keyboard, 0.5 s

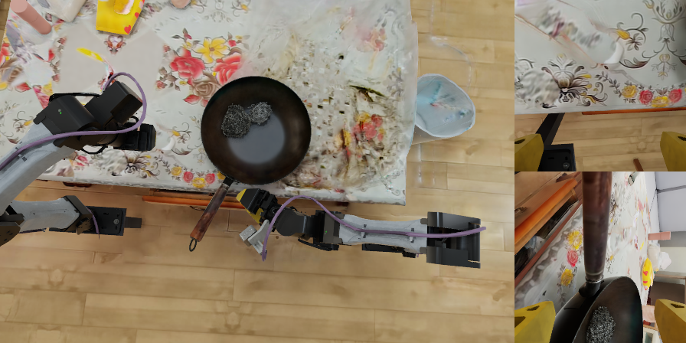R 3 894 70, -81 46 36, -34 -87 35, 67. L -277 813 223, 6 98 17, 100 -5 -8, 79. Camera 1036, 4 98 17, 100 -4 0

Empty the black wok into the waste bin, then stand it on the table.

R> a47 f36 w14 q1 l2 x1 L> a27 r6 w17 q3 l2
